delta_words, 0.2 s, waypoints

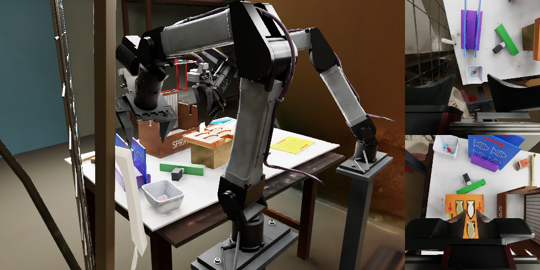R 1 280 1016, -52 67 -53, -75 -6 66, 26. L -143 264 789, -27 87 42, 85 0 53, 85. Camera 427, 0 31 95, 100 1 0

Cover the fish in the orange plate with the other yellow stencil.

R right 10 up 2 away 13 tipnear 1 cw 5 tipright 2 open 6 L right 5 up 2 away 10 cw 5 close 9
